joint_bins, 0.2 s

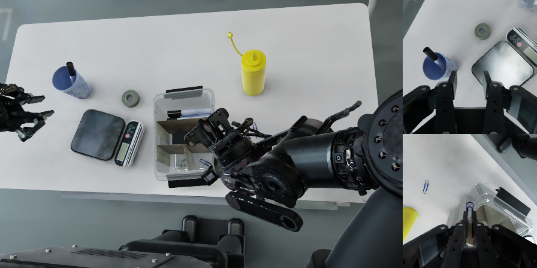R joints 107 -28 -40 119 -47 12 -27, 273 -129 179, 19 21 -96, -68 73 2, 8. L joints -103 72 38 -109 113 -23 -12, 375 310 237, 47 -22 -86, -78 -55 -29, 38. Camera 161 -193 851, 24 17 -95, 7 -98 -16

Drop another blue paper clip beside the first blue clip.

131 148 133 111 143 134 133 0 128 128 128 128 128 128 128 113
